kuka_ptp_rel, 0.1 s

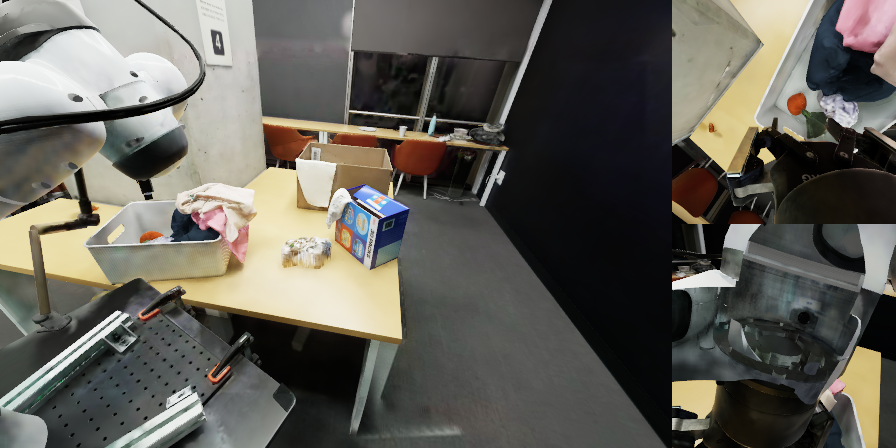R joints -13 64 73 -101 -65 122 -84, 475 505 251, 4 22 -97, -29 -93 -22, 87. Camera 161 -452 645, 73 44 -52, 55 -83 7

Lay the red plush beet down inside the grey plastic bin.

END
